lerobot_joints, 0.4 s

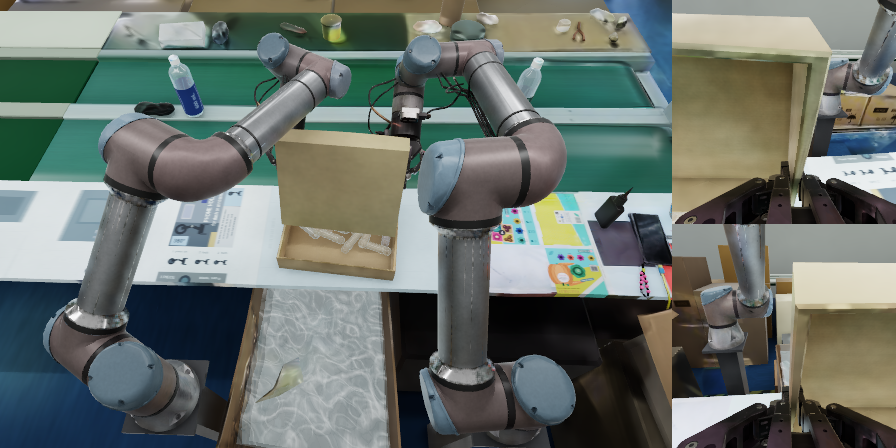R joints 96 -48 57 -39 -80 6, 470 -155 216, -87 7 -49, 9 100 0, 9. L joints 60 -41 47 -37 -111 -12, 496 139 205, -87 8 -49, 9 100 1, 9. Camera -159 -32 1011, 54 4 -84, 4 -100 -2
{"right_j1.pos": 95.9, "right_j2.pos": -47.9, "right_j3.pos": 57.5, "right_j4.pos": -38.8, "right_j5.pos": -80.2, "right_j6.pos": 6.1, "right_grip.pos": 10, "left_j1.pos": 59.7, "left_j2.pos": -40.7, "left_j3.pos": 46.6, "left_j4.pos": -36.9, "left_j5.pos": -111.2, "left_j6.pos": -12.0, "left_grip.pos": 11}

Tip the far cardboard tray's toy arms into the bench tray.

{"right_j1.pos": 96.0, "right_j2.pos": -54.6, "right_j3.pos": 60.2, "right_j4.pos": -51.3, "right_j5.pos": -82.2, "right_j6.pos": 8.3, "right_grip.pos": 1, "left_j1.pos": 59.5, "left_j2.pos": -47.6, "left_j3.pos": 50.7, "left_j4.pos": -51.0, "left_j5.pos": -107.6, "left_j6.pos": -18.1, "left_grip.pos": 1}
